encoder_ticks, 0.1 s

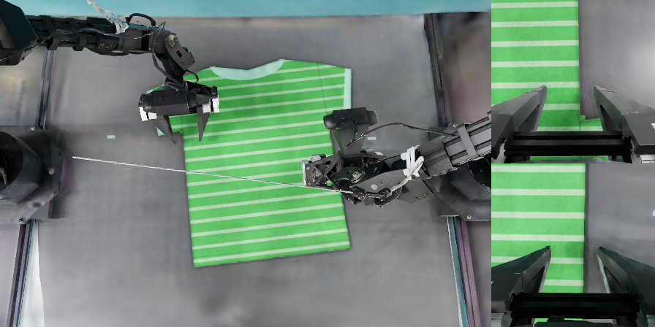R joints 15 6 43 -37 51 126, 19 -179 33, 48 7 -88, 11 -99 -2, 46. L joints 31 21 23 -38 56 137, 72 119 34, -64 -8 -76, -10 99 -2, 47. Camera -239 -3 902, 28 0 -96, -1 -100 0
2220,2121,2534,1628,2628,3477,46,2400,2288,2306,1614,2689,3604,47

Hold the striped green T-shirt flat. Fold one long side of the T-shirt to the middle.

2213,2152,2542,1615,2606,3496,42,2401,2313,2311,1610,2673,3614,42
